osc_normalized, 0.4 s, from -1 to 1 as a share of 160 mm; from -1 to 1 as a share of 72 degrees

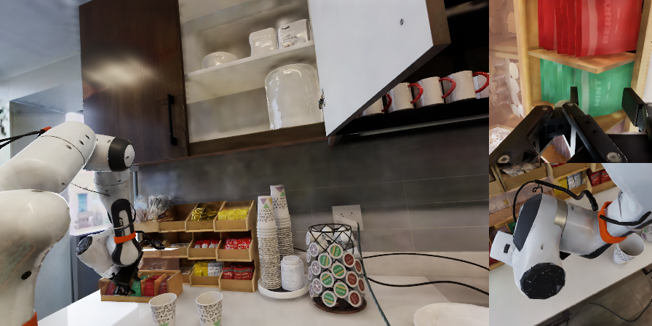R 426 534 65, 62 35 -70, -61 -34 -71, 49. Camera 12 -614 469, 71 69 8, 70 -71 -10

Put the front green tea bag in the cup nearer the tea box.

[-0.004, 0.000, 0.000, 0.000, 0.000, 0.000, -0.10]
